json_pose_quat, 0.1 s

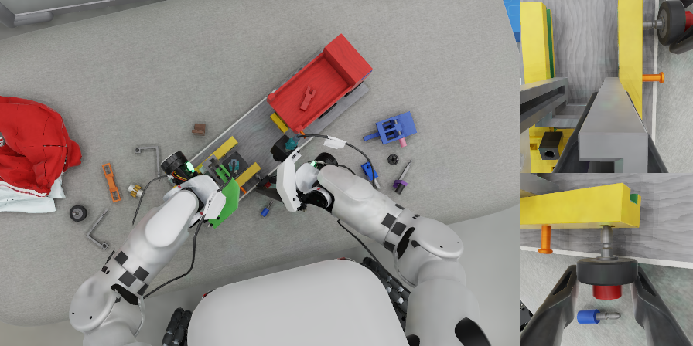R 270 -27 29, 24 64 -73, 47 -73 -49, 29. L 286 40 75, 23 -44 -87, -89 -46 -1, 10. Camera 204 9 1023, 9 -3 -100, -22 -97 1
{"right": {"position": [0.270, -0.027, 0.029], "rotation": [0.312, -0.909, -0.191, -0.199], "gripper": 0.029}, "left": {"position": [0.286, 0.040, 0.075], "rotation": [0.131, 0.824, -0.504, 0.222], "gripper": 0.010}}

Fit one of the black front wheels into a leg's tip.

{"right": {"position": [0.271, -0.027, 0.030], "rotation": [0.293, -0.923, -0.172, -0.180], "gripper": 0.000}, "left": {"rotation": [0.131, 0.824, -0.504, 0.223], "gripper": 0.000}}
